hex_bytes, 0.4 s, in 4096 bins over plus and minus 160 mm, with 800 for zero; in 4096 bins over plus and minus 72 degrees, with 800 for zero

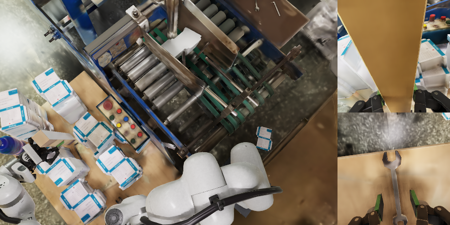R -196 1445 -98, 1 100 0, -73 1 -68, 52. L -471 1196 210, 60 40 69, 67 22 -71, 47. Camera 1468, 0 97 26, 100 0 0

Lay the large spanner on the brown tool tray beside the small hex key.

7FD8058A7800800800673800800800800800800EC6
